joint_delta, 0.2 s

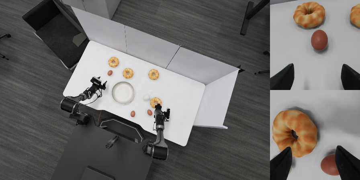R joints 14 87 -42 -1 28 85, 298 -239 85, 32 7 -94, -89 -31 -33, 56. L joints 1 93 -22 11 -32 1, 352 300 81, 79 -6 -61, -14 -99 -9, 62. Camera 143 -98 1387, 18 8 -98, 40 -92 0

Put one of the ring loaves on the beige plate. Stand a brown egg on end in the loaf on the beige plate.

R516543477503474563499 L525649444557332458499
